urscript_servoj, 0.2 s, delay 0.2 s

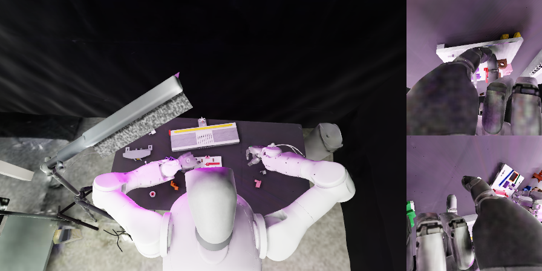R joints 125 -49 -68 105 -54 -5 -9, 388 -220 75, -28 24 -93, -95 5 30, 27, tips -44 -78 198, -43 -112 198, -26 -79 97, -5 -80 91, 14 -85 82. L joints 75 -53 -22 101 -135 -17 -5, 374 88 28, 19 -20 -96, 65 -71 28, 0, tips -35 98 185, -37 104 187, -22 83 95, -3 85 90, 15 90 78. Camera 7 29 1301, 40 1 -91, 1 -100 -1
servoj([2.1826, -0.8573, -1.1905, 1.8268, -0.9510, -0.0874, -0.1605]) # right
rq_move(184) # right
set_thumb([-0.044, -0.078, 0.198]) # right
set_index([-0.043, -0.112, 0.198]) # right
set_middle([-0.026, -0.079, 0.097]) # right
set_ring([-0.005, -0.080, 0.091]) # right
set_little([0.014, -0.085, 0.082]) # right
servoj([1.3142, -0.9296, -0.3797, 1.7650, -2.3560, -0.2906, -0.0945]) # left
rq_move(255) # left
set_thumb([-0.035, 0.098, 0.185]) # left
set_index([-0.037, 0.104, 0.187]) # left
set_middle([-0.022, 0.083, 0.095]) # left
set_ring([-0.003, 0.085, 0.090]) # left
set_little([0.015, 0.090, 0.078]) # left

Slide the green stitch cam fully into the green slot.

servoj([2.4229, -0.8412, -1.4452, 1.8042, -0.8586, -0.1045, -0.1294]) # right
rq_move(179) # right
set_thumb([-0.035, 0.097, 0.186]) # left
